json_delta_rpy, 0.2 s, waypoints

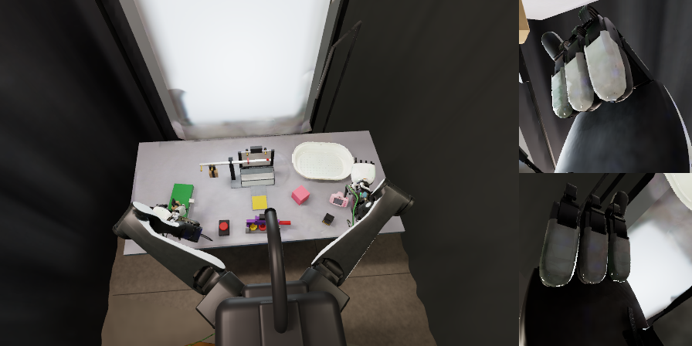R 426 -419 169, 55 18 -81, -81 36 -47, 94, tips 29 130 73, 31 13 84, 25 72 2, 41 69 -11, 56 66 -23. L 347 394 98, 94 -9 -34, 10 100 0, 58, tips 27 -115 75, 31 -35 84, 11 -76 7, 25 -76 -5, 40 -76 -18. Camera -139 41 1219, 50 -3 -87, -5 -100 1

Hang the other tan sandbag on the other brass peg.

{"right": {"position": {"x": 0.0, "y": 0.0, "z": 0.1}, "rotation": {"roll": 0.0, "pitch": -0.1, "yaw": 0.0}}, "left": {"position": {"x": 8.8, "y": -2.8, "z": -17.3}, "rotation": {"roll": -0.1, "pitch": 0.0, "yaw": -0.8}, "grip": 0.59, "thumb": {"thumb_x": 0.1, "thumb_y": 0.7, "thumb_z": -0.1}, "index": {"index_x": 0.0, "index_y": -0.4, "index_z": -0.1}}}
